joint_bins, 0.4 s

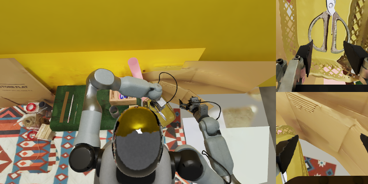R joints -101 43 56 126 47 -35 -6, 416 -335 148, 77 21 -60, 27 -96 1, 92. L joints 146 91 -86 -84 -29 23 41, 400 -149 24, 5 -18 -98, -61 77 -18, 47. Camera -2 6 1232, 38 0 -92, 3 -100 2

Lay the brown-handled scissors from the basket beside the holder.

128 128 128 128 128 128 128 255 146 128 121 142 146 125 137 132
